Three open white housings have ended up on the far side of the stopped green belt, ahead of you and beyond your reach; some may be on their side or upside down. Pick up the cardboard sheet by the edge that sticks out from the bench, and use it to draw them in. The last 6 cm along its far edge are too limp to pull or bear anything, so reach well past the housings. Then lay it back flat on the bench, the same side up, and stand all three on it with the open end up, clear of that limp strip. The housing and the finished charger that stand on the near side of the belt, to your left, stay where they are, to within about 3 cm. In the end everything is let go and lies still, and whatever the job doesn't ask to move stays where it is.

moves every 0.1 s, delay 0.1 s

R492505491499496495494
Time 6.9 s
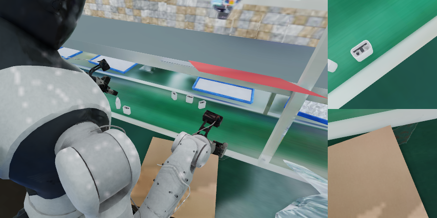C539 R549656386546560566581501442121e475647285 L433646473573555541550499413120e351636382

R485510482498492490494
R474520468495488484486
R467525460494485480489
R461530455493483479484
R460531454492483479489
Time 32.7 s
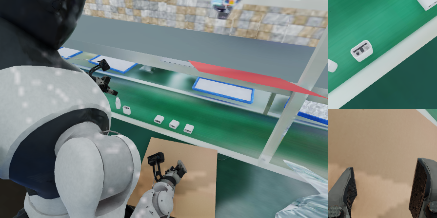C539 R516690384535537586580441493050e471635261 L433646473573555541550499413120e351636382

R518494566504510517505
R517495565504510517508
R517496565503510517506
R517495565503509517508
R517495565503509517506
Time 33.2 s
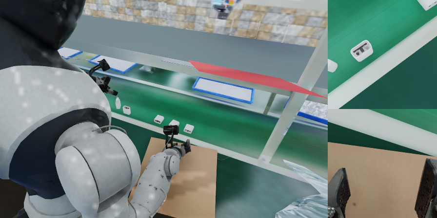C539 R524689416537545581592469475061e470649292 L433646473573555541550499413120e351636382

R518496561503509516507
R517496557503509516505
R513497545502507513505
R511497536502506510500
R508499523501504506500
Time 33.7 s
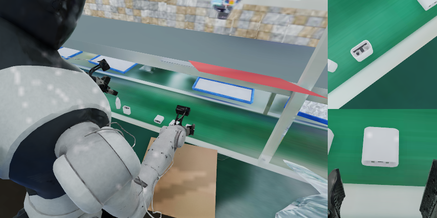C539 R531688443536551578592495461071e474648322 L433646473573555541550499413120e351636382

R505499515500502504500
R502500506
R501500502
hold
hold
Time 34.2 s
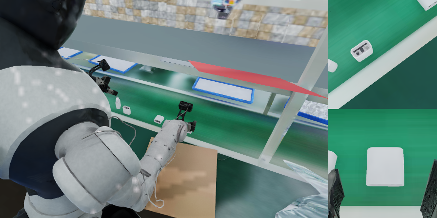C539 R533688448535553577591500459071e476645329 L433646473573555541550499413120e351636382

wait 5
R503513505498500496500
R506526509496500492500
R505529512497500494500
R505525514
R503517510
R502512504
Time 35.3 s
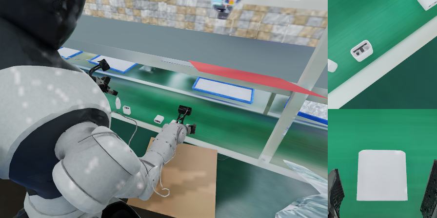C539 R535699452540553575590492458071e479642336 L433646473573555541550499413120e351636382

R501505501500499499464e507498501
R500502500500500500464e506500498
R501499500500500499476
R500499500500499499487
R501500500500499499487
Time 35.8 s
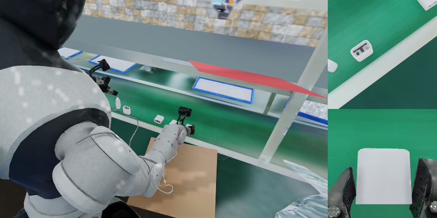C539 R536701453540553575590492458050e482641337 L433646473573555541550499413120e351636382

R500499500500499500487
R500488500501500502490
R500477500502500505490
R500476501503500506490
R501481500503500505490
